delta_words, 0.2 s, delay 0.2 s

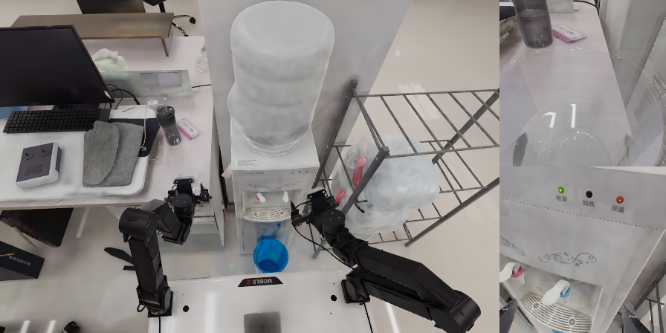R 189 836 428, -35 34 87, 93 0 37, 87. L -226 901 520, -6 33 94, 100 1 6, 74. Camera 947, 0 83 56, 100 0 0

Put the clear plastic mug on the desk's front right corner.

R right 0 open 1 L left 1 down 9 away 7 tipaway 1 cw 1 close 9
